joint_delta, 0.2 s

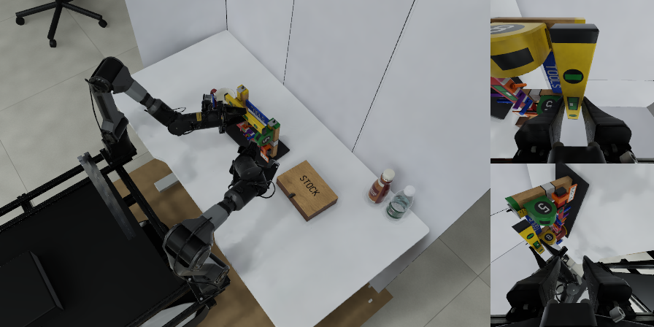R joints 17 71 -51 53 53 43, 248 -102 200, 28 74 -61, -69 -28 -66, 39. L joints -53 92 -43 -36 -51 -65, 346 21 208, 90 -43 -1, 2 1 100, 28. Camera -151 -672 1291, 31 42 -85, 81 -59 0

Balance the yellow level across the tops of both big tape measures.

R500500500500500500501 L512507492522497492472
